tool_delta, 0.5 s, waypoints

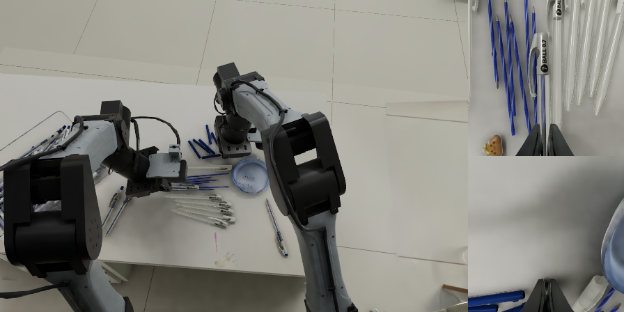R -20 826 439, -22 98 -5, 20 -1 -98, 4. L -153 800 343, 47 88 -2, -1 -2 -100, 7. Camera 839, 0 89 46, 100 0 0

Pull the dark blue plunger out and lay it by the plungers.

R500501502499501500512 L500499501500500500493
